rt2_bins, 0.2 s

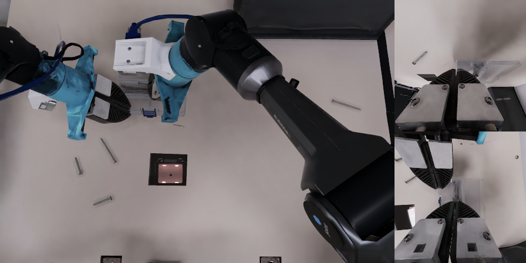R 387 58 57, 11 43 -89, 99 -5 10, 2. L 349 122 27, -3 -52 -85, 100 -4 -1, 2. Camera 119 -29 692, 27 1 -96, 0 -100 -1

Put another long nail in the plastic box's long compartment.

0 128 134 128 130 128 127 255 128 128 128 128 128 128 255
